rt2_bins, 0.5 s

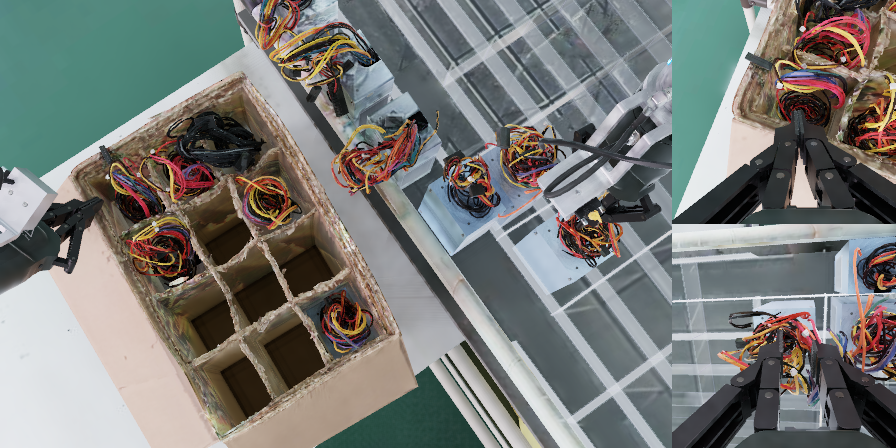R 306 -403 372, -15 20 -97, 98 13 -12, 20. L 571 113 293, 30 -60 -74, -89 -45 0, 0. Camera 233 -63 1305, 19 -9 -98, -42 -91 0

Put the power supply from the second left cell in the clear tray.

0 128 128 123 129 128 129 153 128 128 128 128 128 128 255
